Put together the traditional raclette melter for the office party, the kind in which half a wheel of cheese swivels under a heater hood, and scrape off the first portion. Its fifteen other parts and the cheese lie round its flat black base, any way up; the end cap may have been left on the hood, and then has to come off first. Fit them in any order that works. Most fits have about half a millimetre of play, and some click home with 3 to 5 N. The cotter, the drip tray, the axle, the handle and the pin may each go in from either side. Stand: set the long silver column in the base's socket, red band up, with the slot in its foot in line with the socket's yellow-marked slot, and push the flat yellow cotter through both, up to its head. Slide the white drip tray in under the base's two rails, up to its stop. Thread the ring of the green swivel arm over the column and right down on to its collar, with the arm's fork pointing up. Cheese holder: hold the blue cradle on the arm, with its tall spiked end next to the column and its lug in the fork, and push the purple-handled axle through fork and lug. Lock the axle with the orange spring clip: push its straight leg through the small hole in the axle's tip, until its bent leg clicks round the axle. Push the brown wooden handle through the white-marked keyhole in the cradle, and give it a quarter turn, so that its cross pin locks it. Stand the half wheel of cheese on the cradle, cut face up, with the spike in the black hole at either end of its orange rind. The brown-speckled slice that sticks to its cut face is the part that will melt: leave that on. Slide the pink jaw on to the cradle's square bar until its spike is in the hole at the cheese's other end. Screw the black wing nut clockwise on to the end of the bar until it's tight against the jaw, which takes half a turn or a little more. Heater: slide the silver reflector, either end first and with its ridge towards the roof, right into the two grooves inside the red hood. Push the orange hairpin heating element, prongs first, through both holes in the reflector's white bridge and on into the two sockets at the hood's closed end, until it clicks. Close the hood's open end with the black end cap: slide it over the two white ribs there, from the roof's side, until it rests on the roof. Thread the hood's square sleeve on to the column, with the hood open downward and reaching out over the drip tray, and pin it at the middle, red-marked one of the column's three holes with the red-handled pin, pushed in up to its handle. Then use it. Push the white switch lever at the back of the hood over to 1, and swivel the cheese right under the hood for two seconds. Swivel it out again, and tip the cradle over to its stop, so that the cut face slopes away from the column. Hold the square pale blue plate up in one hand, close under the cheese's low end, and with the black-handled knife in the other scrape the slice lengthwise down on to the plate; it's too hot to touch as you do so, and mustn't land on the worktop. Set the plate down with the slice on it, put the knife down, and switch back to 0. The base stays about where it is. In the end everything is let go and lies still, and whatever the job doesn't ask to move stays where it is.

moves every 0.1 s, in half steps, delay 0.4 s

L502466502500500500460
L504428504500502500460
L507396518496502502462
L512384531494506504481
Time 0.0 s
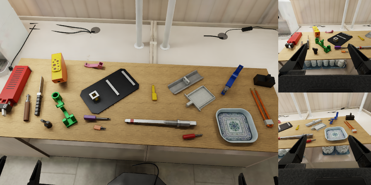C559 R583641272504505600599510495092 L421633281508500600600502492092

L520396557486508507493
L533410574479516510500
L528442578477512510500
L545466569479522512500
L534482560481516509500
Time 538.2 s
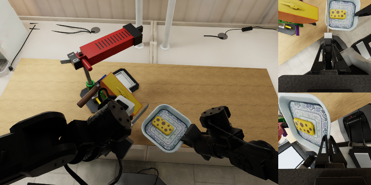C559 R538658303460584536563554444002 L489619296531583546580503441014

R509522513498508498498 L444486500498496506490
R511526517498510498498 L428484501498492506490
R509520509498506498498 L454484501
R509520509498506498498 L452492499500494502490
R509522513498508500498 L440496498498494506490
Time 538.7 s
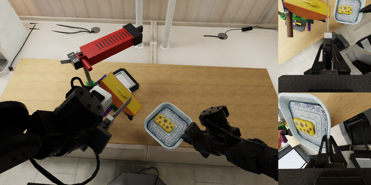C559 R540662307462584539559555441002 L475614297525585546582506443014

R509526519498510500498 L423494495498492506490
R509520509498508498498 L452494497498494502490
R509520509498506498498 L454502497498492502490
R509522513498508498498 L442510496498492504490
R509524517498510500498 L425512491498488504490
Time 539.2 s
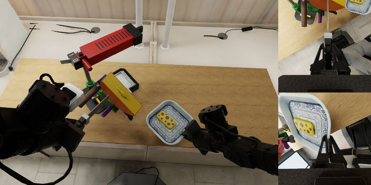C559 R541666310464584541556555438002 L462611297521586547584509447014

R507520508498506498498 L451504493498492502490
R509520509498506498498 L454514499498490500490
R509522513498508500498 L444526504498488500490
R511526519498510500498 L428532501498482502490
R513530515498510498498 L437536514502480500490
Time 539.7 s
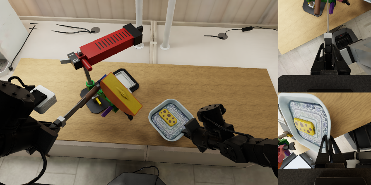C559 R543671313467584542553554434002 L446612295515587547588511453014

R511528515498510498498 L446544528504480498490
R511528515498510498498 L448548532502480498490
R509520509498506498498 L465532518500486498490
R507518508498506498498 L474528528502488498490
R507518510498508500498 L473534544506488498490
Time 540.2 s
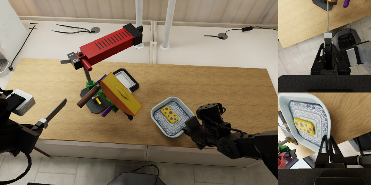C559 R544675318469584544548554431002 L433620298509587549592511463014

R509522513498508500498 L466544553504484498490
R509518509 L478534532500490498490
R506510502 L480532535502492498490
R502504500 L477532550508490495490
L472542560508486495490
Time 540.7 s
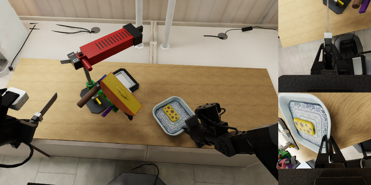C559 R546678321471584546544554428002 L426627305505585553596511474014

L482532535502492498490
L484532535504494498490
L484532551510490495490
L480544562508488495490
L487534537502494498490
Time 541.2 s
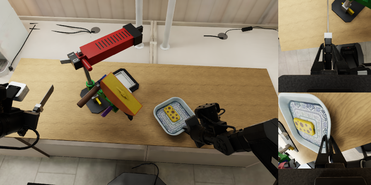C559 R546680321472585545544553427002 L420635316502582557598509482014

L488532535504494498490
L487534549510492495490
L486548559510490495490
L490538535502494498490
L496538532504494498490
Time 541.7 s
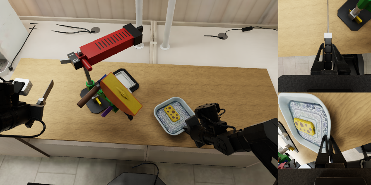C559 R547680321473585545543553427002 L416643328500578563599508490014

L497540548512494495490
L500556554510494495490
L500544530
L502544526502496498490
L505548540510496495490
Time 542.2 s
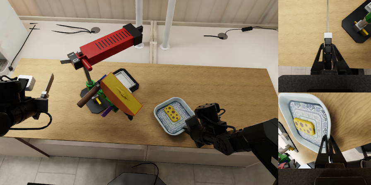C559 R547680321473585545543553427002 L414650339498572569600506496014

L507568544508496495490
L506552522
L507548514500498498490
L507542520508498497490
L509554515
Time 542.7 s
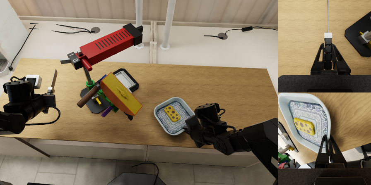C559 R547680321473585545543553427002 L413663350497567574600503502014

L507552508498498496490
L504526506
L504518506
L504518504
L504522502
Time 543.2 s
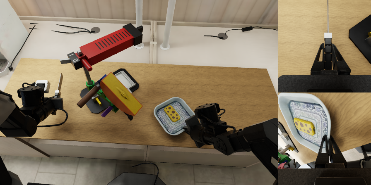C559 R547680321473585545543553427002 L414674353497566575600501503014

L504522502502500500490
L504518502
L504518502
L504518502
L504514502
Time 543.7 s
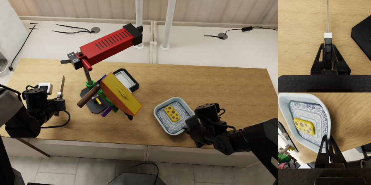C559 R547680321473585545543553427002 L414678354497565576600500503014

L504508500
L502504500
L502500502
hold
hold
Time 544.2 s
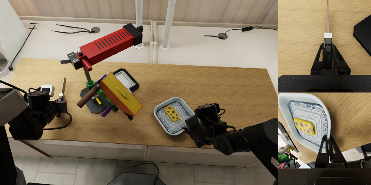C559 R547680321473585545543553427002 L415682354497565576600501503014

R500504500 L502504502
R500510500 L502506502
R500514498 L502508500
R502516498 L502506500
R502514496 L502506500
R502512496 L500506500
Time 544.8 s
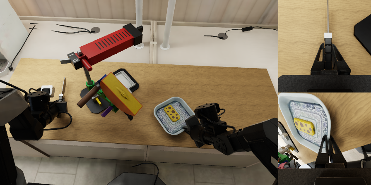C559 R546680322472584546543554427002 L415682354497565576600500503014

R502512496 L500506500
R500510498 L500506500
R500506498 L500504500
R502506496
R502506496
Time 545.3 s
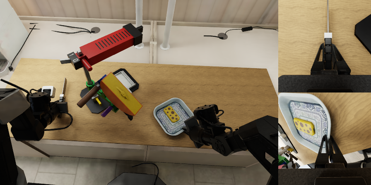C559 R546683322472584546543554427002 L415683354497564576600500503014

R502506496
R502506494
R502506496
R502504498
R502504498
R502504498
R500504498
R500504498
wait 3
R500500500500500498514 L502500500500500500516
R502500498500500498512 L500500500500500500516
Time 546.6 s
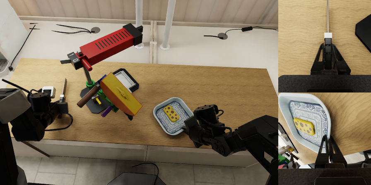C559 R546683322472584547543555428002 L415684354497564576600500503014

R502500498500500500508 L500502500500500500512
R498494502
R498494502
R500496500
hold
hold
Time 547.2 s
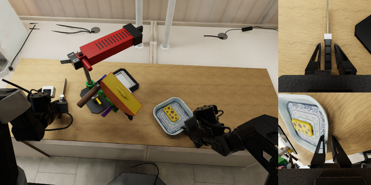C559 R547684322473585546543553427013 L415683355497564577600500503029

hold
R505476490 L500480476
R512454477 L503462454
R518438477 L504448448500500494500
R521436483 L506450449497500488500
R527434484 L512460469495498480500
R529430486 L513466487494496474500
R523446490 L510478499497498480500
R523448488 L510476503494498478500
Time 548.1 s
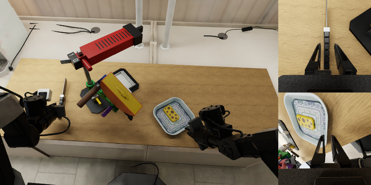C559 R550675317473585545543553427013 L416676345500565576600496503029

R527442482502500500500 L514474505490498471500
R519458489 L515464511490496467500
R508480499 L513460515488494467500
L511458517488494467500
L512454521488494469500
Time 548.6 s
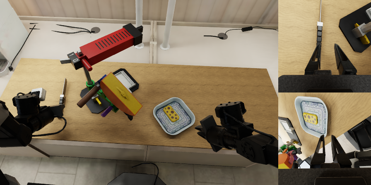C559 R555663313473585545543553427013 L420672343512570571597477506029

L510450521486494469500
L510444523486494469500
L506442524486492469500
L506440524486494469500
L504436524486494469500
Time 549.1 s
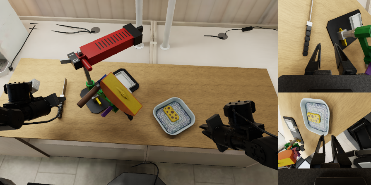C559 R557658312472583548543555428013 L425662345533573561583448518029

L504432524486492469500
L504432522484492469500
L501428520482492469500
L499426520482492469500
L499424518484492471500
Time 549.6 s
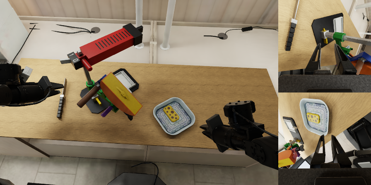C559 R557658312473584547543555428013 L427647350550569552563430532029

L499424518484492471500
L501430516484492473500
L499456512491496483500
L499464508493498486500
L501464508489496483500
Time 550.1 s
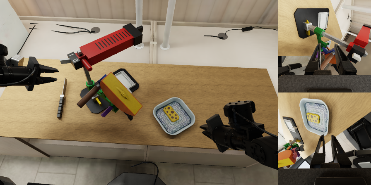C559 R557658312473584547543555428013 L429629353565561545539422549029

L501462510491496485500
L501470508493496488500
L505480508493498490500
L509486507495498492500
L509490507495498492500
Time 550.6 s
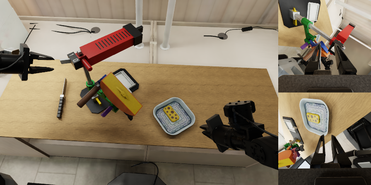C559 R557658312473584547543555428013 L430619355573555541525423558029

L511490507497500492500
L513490507495500492500
L513490507496500494500
L508492505
L504496502
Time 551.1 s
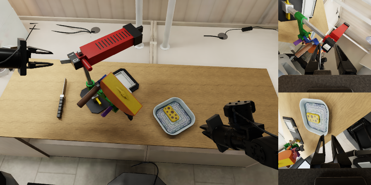C559 R557658312473584547543555428013 L431615357576551541518424562029

L504498500
hold
hold
hold
hold
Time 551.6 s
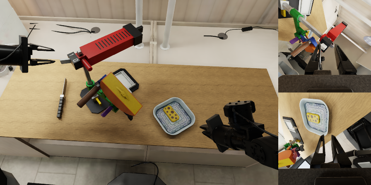C559 R557658312473584547543555428013 L432614358577550540516425564029

L500500500500500498471
L500500500500500498471
L500500500500500500486
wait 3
L504504502
L508506501
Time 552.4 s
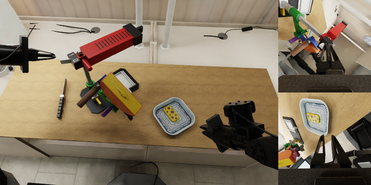C559 R557658312473584547543555428013 L433614357577550539515425564000

L512508501
L512506501
L512506503
L512506503
L512506501
L512506501
L512506503
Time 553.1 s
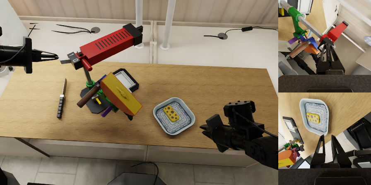C559 R557658312473584547543555428013 L435616358578549539515425564000

L512506497
L509504491
L505502488
L501500486
L499500488
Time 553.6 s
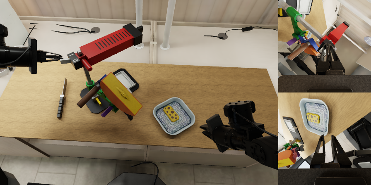C559 R557658312473584547543555428013 L438617359578549539515425564000

L499498486
L501498484
L501498484
L503498484
L507500483
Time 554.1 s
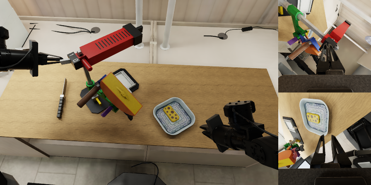C559 R557658312473584547543555428013 L438618356577550540515425564000

L507500483
L507500483
L509500483
L511500485
L511500485
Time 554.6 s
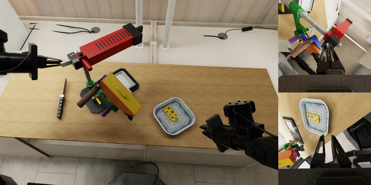C559 R557658312473584547543555428013 L439617353577549540515424564000

L513500485
L513500487
L513498487
L515500487
L513500487
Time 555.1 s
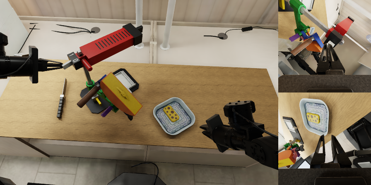C559 R557658312473584547543555428013 L440617351577550540515424564000

L509498489
L506498494
L506500496
L506500496
L506500496
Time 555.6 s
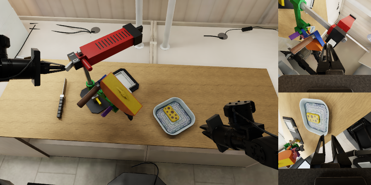C559 R557658312473584547543555428013 L442618348577550540515424564000

L504498498
L504500498
L504500498
L504500498
L504498498
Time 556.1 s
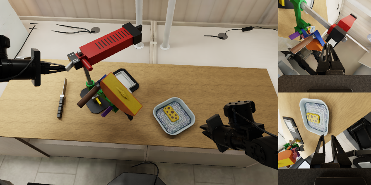C559 R557658312473584547543555428013 L442618348577550540515424564000

hold
hold
hold
hold
hold
L474486496
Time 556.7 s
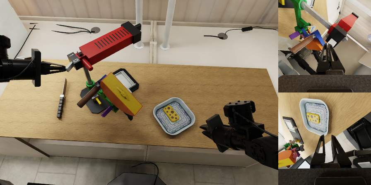C559 R557658312473584547543555428013 L443618348577550540515425564000

L445474492
L448482498
L438488498498492502500
L437492486
L431488489500492502500
L448494496500494502500
L456498497
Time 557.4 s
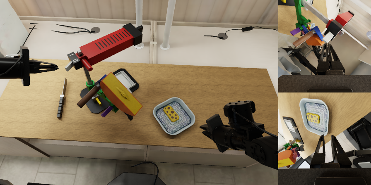C559 R557658312473584547543555428013 L437613344579549537517425564000

L458500497
L458500497500494502500
L464500499500494502500
L470502500
L470502500
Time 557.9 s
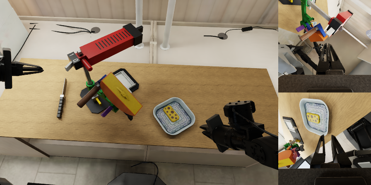C559 R557658312473584547543555428013 L428610340579549537516425564000

L470504500
L470504500
L472504502
L478506504
L482508505
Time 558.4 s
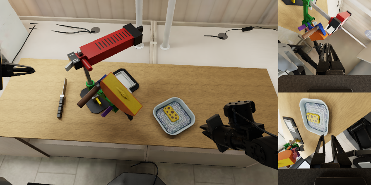C559 R557658312473584547543555428013 L424608338579548538515425564000

L484508505
L484508505
L484508505
L484508505
L488506503
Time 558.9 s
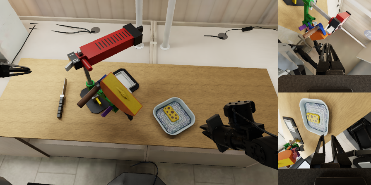C559 R557658312473584547543555428013 L422608338579548538515425564000

L492504503
L496502502
hold
hold
hold
hold
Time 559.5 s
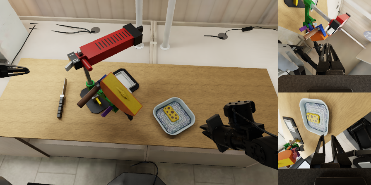C559 R557658312473584547543555428013 L420608338578549539515425565000

hold
hold
hold
hold
hold
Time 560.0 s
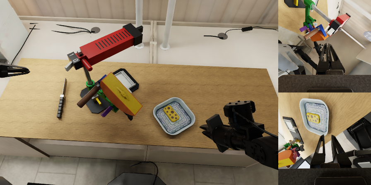C559 R557658312473584547543555428013 L420608338578549539515425565000

hold
hold
hold
hold
hold
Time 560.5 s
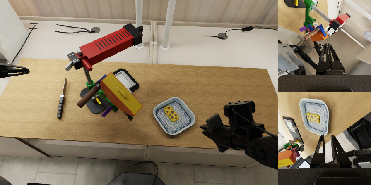C559 R557658312473584547543555428013 L420609338578549539515425565000

done
